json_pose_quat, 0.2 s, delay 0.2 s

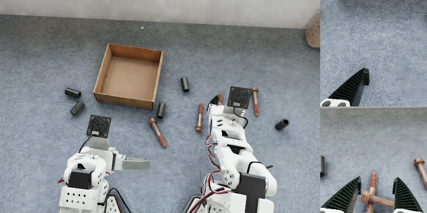R 238 -163 54, 83 -14 -55, -16 -99 1, 30. L 120 98 35, 50 -4 -86, -11 -99 -1, 114. Camera -6 -1 562, 41 -1 -91, 3 -100 2
{"right": {"position": [0.238, -0.163, 0.054], "rotation": [0.044, 0.877, -0.066, 0.474], "gripper": 0.030}, "left": {"position": [0.120, 0.098, 0.035], "rotation": [0.009, 0.964, -0.052, 0.261], "gripper": 0.114}}

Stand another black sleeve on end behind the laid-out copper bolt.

{"right": {"position": [0.288, -0.080, 0.056], "rotation": [-0.027, 0.910, 0.063, 0.408], "gripper": 0.031}}
